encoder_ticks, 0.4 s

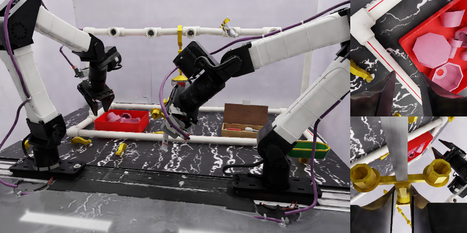R joints 85 53 34 -24 15 -108, 104 -25 167, 34 66 -67, -24 75 62, 21. L joints -18 77 51 -44 -30 -71, 280 271 103, 44 37 -82, 81 -56 18, 39. Camera -589 -155 383, 94 15 -31, 16 -99 0
3016,2655,2431,1777,2224,817,21,1841,2921,2629,1544,1709,1240,39

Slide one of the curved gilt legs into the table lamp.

2958,2635,2450,2050,2242,849,6,1880,2788,2494,1420,1764,872,38
